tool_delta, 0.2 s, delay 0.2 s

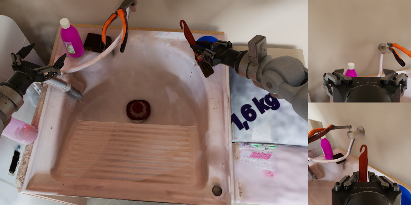R 130 739 522, -64 43 63, 73 10 68, 23. L -300 677 465, 34 25 91, 94 -2 -35, 102. Camera 910, 0 92 40, 100 0 0

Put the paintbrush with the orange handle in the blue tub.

R531579539515523482477
